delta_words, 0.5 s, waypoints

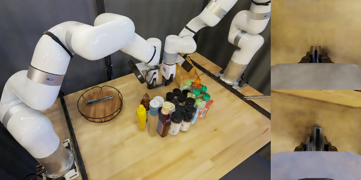R 193 673 761, 0 100 0, 37 0 -93, 25. L 88 666 716, 0 100 0, -36 0 93, 6. Camera 690, 0 70 72, 100 0 0

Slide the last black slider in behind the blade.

R close 25 L right 7 away 3 tipaway 0 close 5
